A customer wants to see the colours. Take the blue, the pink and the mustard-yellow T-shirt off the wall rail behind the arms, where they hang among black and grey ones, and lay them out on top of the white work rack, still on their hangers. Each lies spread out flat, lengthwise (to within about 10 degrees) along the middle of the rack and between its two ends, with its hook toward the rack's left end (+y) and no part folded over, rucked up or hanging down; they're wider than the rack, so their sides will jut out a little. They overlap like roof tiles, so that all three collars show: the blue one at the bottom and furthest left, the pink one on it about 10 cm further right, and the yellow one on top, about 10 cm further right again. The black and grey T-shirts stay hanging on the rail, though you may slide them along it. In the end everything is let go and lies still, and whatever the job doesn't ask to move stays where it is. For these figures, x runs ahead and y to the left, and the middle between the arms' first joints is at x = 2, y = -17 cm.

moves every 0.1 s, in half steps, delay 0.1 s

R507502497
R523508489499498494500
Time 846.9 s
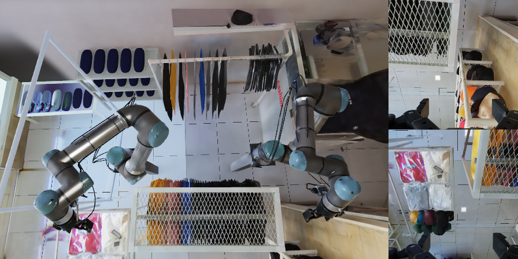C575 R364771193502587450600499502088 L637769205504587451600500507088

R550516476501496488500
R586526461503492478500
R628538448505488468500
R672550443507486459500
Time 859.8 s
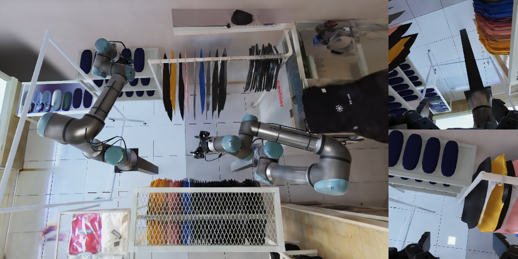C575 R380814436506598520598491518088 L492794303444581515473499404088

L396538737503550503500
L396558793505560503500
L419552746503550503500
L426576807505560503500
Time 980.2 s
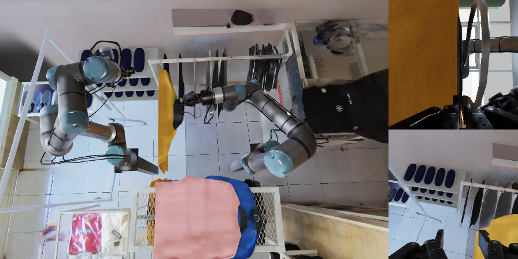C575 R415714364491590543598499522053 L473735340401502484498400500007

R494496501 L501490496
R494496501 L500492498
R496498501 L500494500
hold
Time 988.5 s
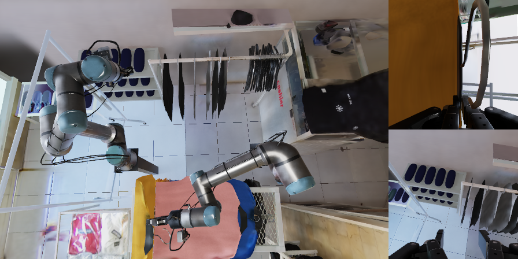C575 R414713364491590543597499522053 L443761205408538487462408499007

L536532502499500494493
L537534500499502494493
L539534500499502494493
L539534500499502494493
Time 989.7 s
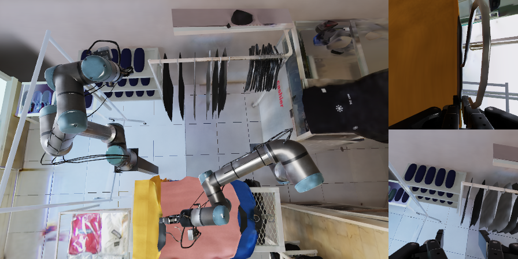C575 R414713364491590543597499522053 L456773205412545488454411500007

L538534502
L539534500
L537532500499500496493
L537532500
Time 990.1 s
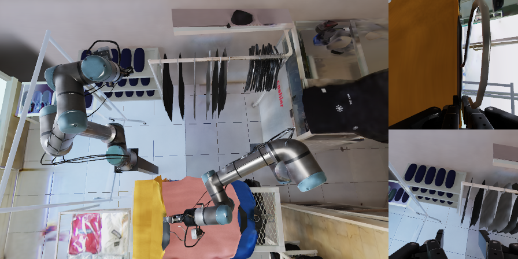C575 R414713364491590543597499522053 L460777205413547487453412500007

L537532500499500496493
L537532500501500496493
L537534500501500494493
L539534500
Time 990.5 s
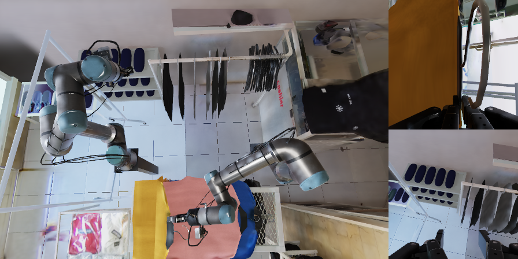C575 R414713364491590543597499522053 L464780205413548487451413500007

L538534502
L538534502499500496493
L536532502
L536532502499502496493
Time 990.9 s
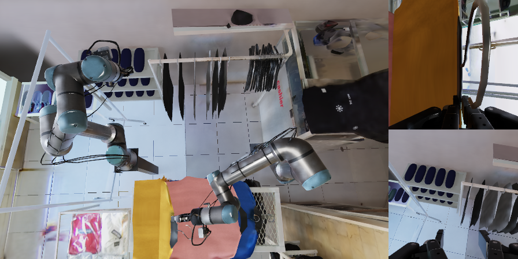C575 R414713364491590543597499522053 L469785205415550487449414499007

L537532500
L537532500
L539534500501500496493
L539534500
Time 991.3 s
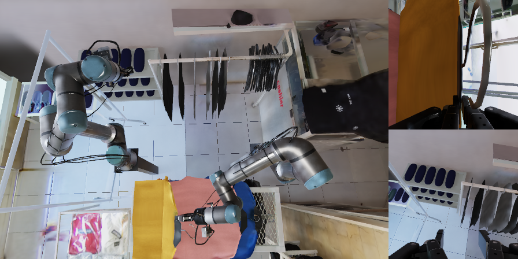C575 R414713364491590543597499522053 L473789205415552488448415500007

L539534500
L539534500
L536532502498500498493
L536532502
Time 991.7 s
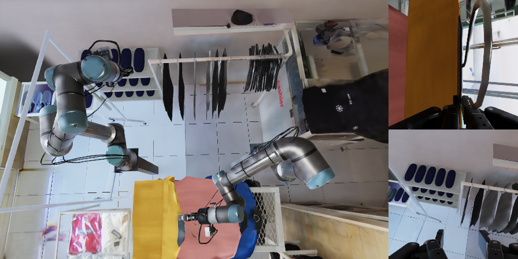C575 R414713364491590543597499522053 L477792205416553488447415499007

L536532502
L539532500498500498493
L539532500
L539532500
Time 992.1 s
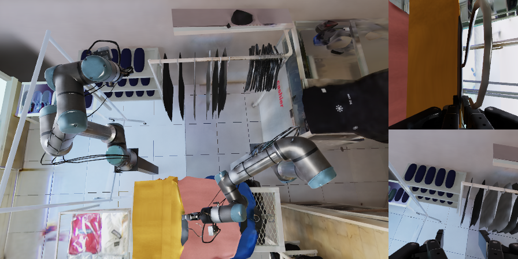C575 R414713364491590543597499522053 L482797205416553487446416500007

L539532500500500498493
L539534500
L536532502
L536532502
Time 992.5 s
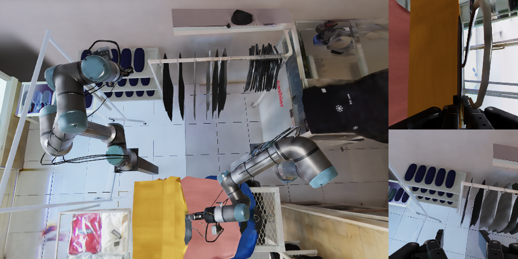C575 R414713364491590543597499522053 L486801205417554487446416500007

L538532502
L538532502500502498493
L539532500
L539532500
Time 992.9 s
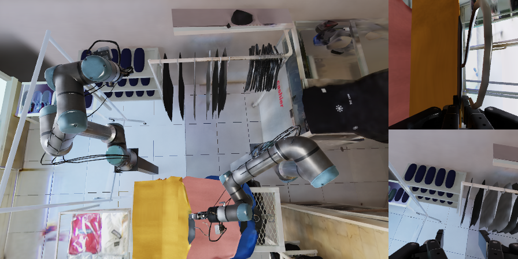C575 R414713364491590543597499522053 L490805205417554488445416499007

L539532500
L541532501
L538532502
L538532502
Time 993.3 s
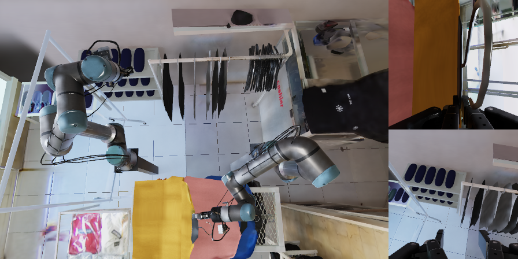C575 R414713364491590543597499522053 L495808205417555488445417500007

L538532502
L538534502
L539534500
L539534500
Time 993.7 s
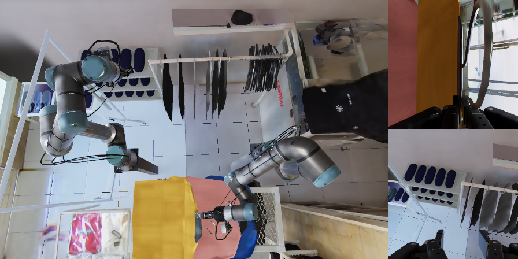C575 R414713364491590543597499522053 L499811205417555488445417500007

L539534500
L539534500500500502493
L536532502
L536532502
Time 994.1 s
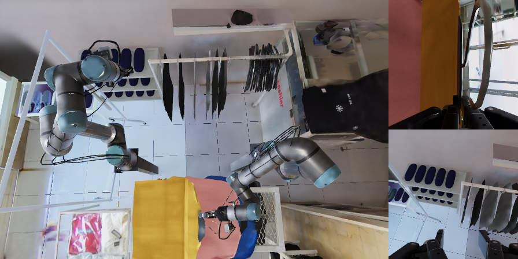C575 R414713364491590543597499522053 L504816205417555488445416500007

L538532502
L538534502
L539534500
L539534500500500502493
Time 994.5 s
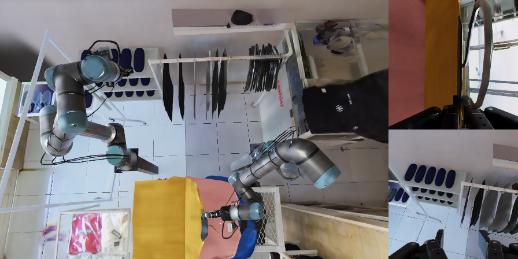C575 R414713364491590543597499522053 L507819205417554488446416500007

L539534500
L538534502
L538532502
L538534502
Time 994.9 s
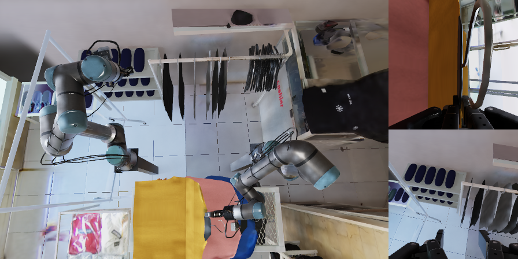C575 R414713364491590543597499522053 L512823205416553488446416500007

L538534502500500502493
L538534502
L538534502
L538534502499500504493
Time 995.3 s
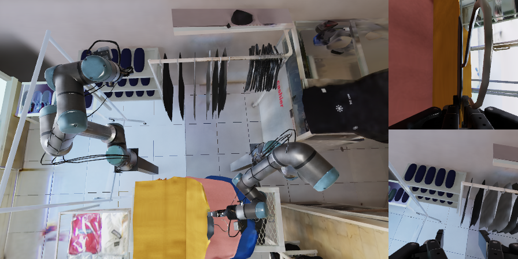C575 R414713364491590543597499522053 L517827205416553488447415500007

L539534500
L539536500
L536534502
L536534502
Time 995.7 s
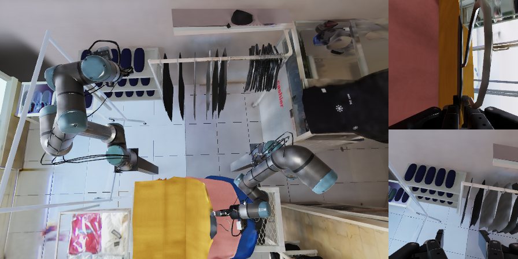C575 R414713364491590543597499522053 L521831205415552487448415500007

L536534502502500502493
L536534502
L536534502501500504493
L536534502
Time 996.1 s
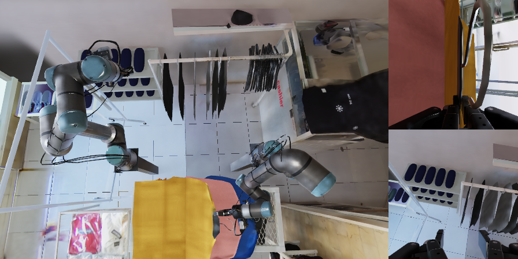C575 R414713364491590543597499522053 L525835205415551487449414500007

L538536502
L538536502499500504493
L536534502
L535534501499500504493
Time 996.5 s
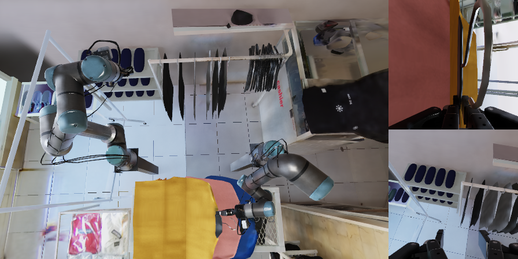C575 R414713364491590543597499522053 L529839205414550487450414500007

L535534501499500504493
L535536501501500506493
L535536501
L534538503501500506493
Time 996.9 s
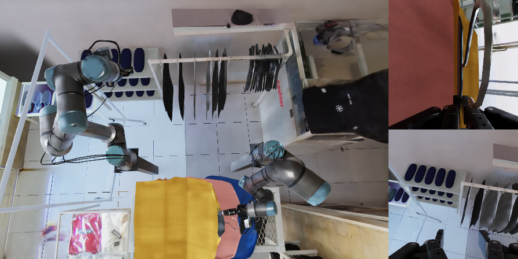C575 R414713364491590543597499522053 L534843205413548487452412500007

L534538503
L534538503499502506493
L532536503
L530534502499502506493
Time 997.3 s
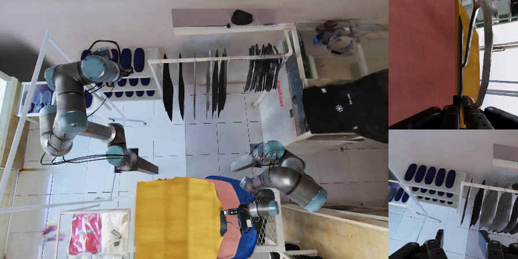C575 R414713364491590543597499522053 L538848205412546487454411500007

L526534502
L522532501
L520530502501500504493
L516526501
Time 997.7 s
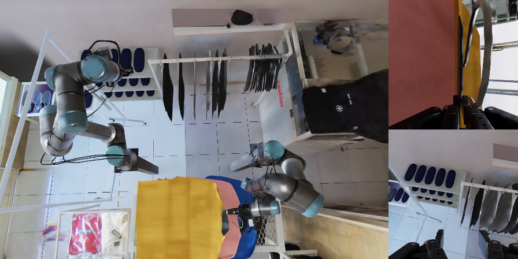C575 R414713364491590543597499522053 L541852205411544488455410500007

L516524501
L514520501
L512518501
L512518501500500502493
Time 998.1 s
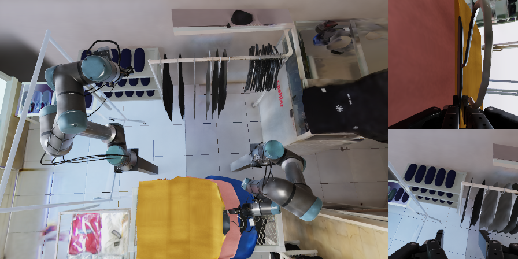C575 R414713364491590543597499522053 L542854205411543488456410500007

L510516500
L510514500
L508512502
L508512502500500502493
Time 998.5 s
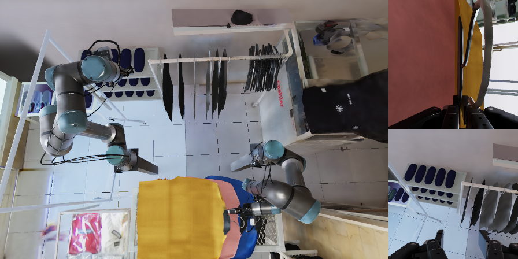C575 R414713364491590543597499522053 L544857205410543488457410500007

L506510501
L506510501
L506508501
L506508501
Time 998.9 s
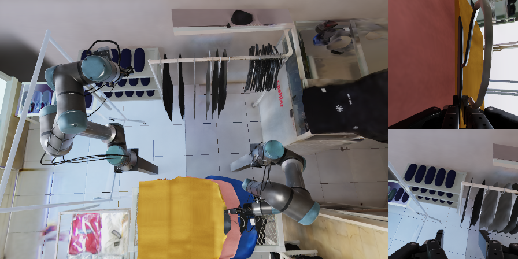C575 R414713364491590543597499522053 L545858205410542488458409500007

L506508501
L506508501
L504508499500500502493
L504506499
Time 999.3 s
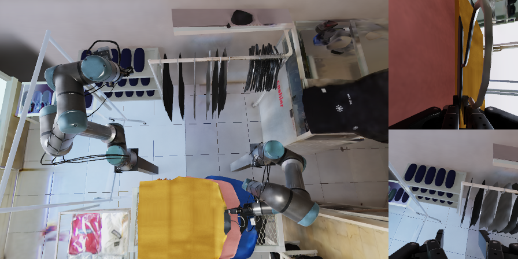C575 R414713364491590543597499522053 L545859205410542488458409500007

L504506499
L504506501
L506506501
L506506501
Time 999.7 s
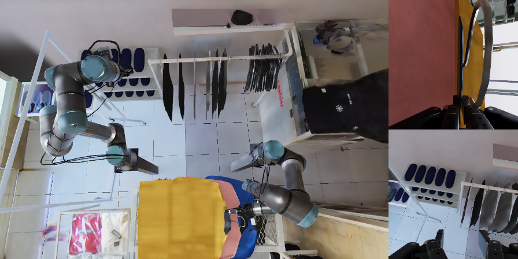C575 R414713364491590543597499522053 L546860205410541488458409500007

L504504501
L502504500
hold
hold
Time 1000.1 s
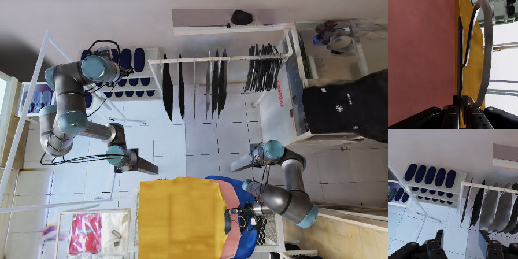C575 R414713364491590543597499522053 L546860205410541488459409500007

hold
L502500500500500502522
L502500500500500502522
L502500500500500502522
L500500500500500500522
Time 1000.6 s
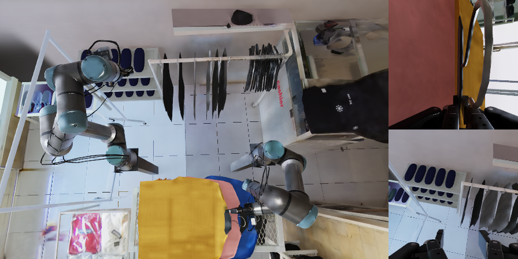C575 R414713364491590543597499522053 L546861205410541488459409500009

L500500500500500500518
hold
hold
hold
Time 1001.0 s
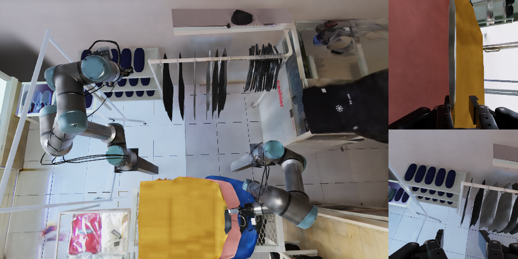C575 R414713364491590543597499522053 L546861205409541487459409500029

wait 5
L512498503
L523496505
L536496506
L543496507
L543496507
L543494507
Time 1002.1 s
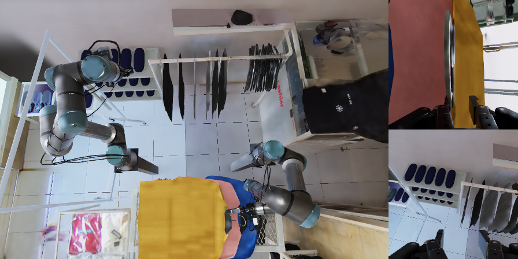C575 R414713364491590543597499522053 L550860205409541487459409500029

L545492508
L546490506
L548488506
L542488505
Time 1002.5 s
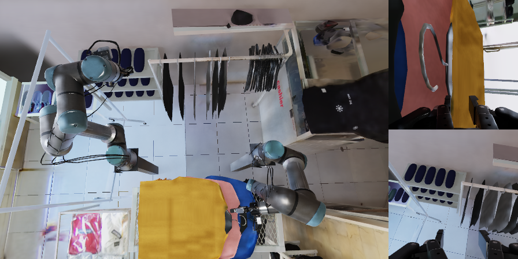C575 R414713364491590543597499522053 L555859206409541487459409500029

L540456506
L536424506
L536382506500500500540
L538352506500500500540
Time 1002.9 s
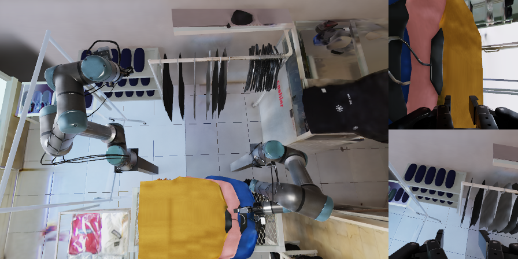C575 R414713364491590543597499522053 L560854207410541487459409500029

L543330507500500500540
L547320510500500500540
L539360510500500500540
L543358511502500500537
